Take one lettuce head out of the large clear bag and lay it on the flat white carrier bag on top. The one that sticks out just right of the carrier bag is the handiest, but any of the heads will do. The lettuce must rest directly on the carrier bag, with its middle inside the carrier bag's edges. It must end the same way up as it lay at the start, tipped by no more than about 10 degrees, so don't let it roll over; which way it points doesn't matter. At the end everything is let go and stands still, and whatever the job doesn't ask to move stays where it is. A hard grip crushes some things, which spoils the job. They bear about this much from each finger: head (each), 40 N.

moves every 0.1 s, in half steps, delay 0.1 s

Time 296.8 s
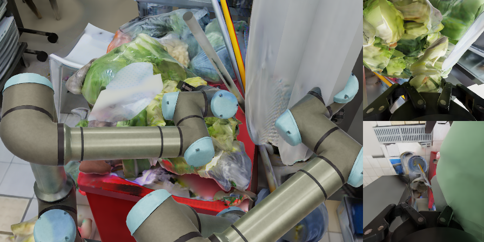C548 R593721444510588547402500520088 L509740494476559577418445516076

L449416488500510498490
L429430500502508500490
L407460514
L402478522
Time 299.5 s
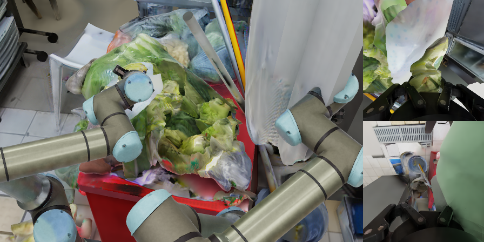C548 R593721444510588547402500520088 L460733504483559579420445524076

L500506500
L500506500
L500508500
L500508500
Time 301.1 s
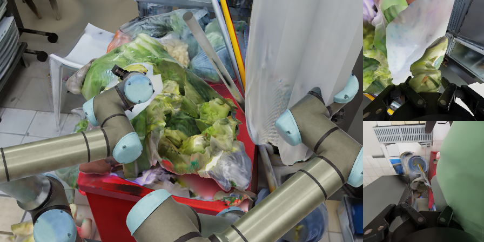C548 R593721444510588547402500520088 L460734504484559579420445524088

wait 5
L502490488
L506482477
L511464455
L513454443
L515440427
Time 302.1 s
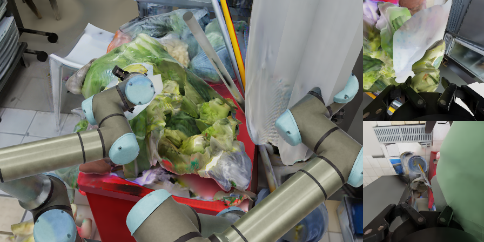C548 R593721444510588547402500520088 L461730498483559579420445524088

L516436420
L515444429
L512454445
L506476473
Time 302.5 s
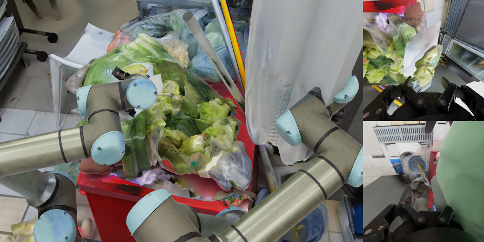C548 R593721444510588547402500520088 L463720485483559579420445524088

L504488488
hold
hold
hold
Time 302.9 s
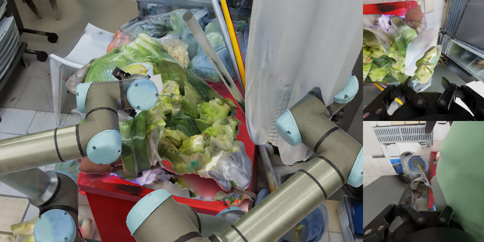C548 R593721444510588547402500520088 L464718483484559579420445524088

hold
hold
hold
hold
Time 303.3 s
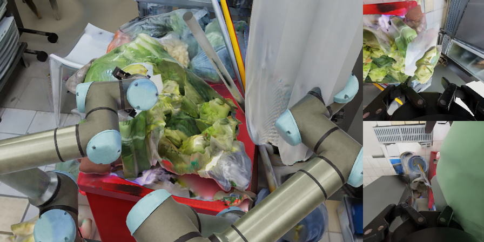C548 R593721444510588547402500520088 L464718483484559579420445524088

hold
hold
hold
hold
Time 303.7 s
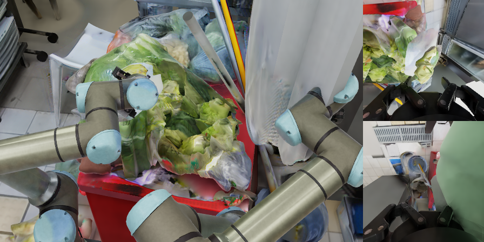C548 R593721444510588547402500520088 L464718483484559579420445524088

hold
hold
hold
hold
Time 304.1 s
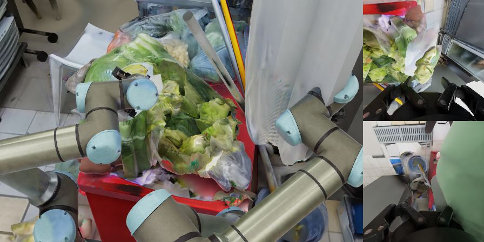C548 R593721444510588547402500520088 L464718483484559579420445524088

done
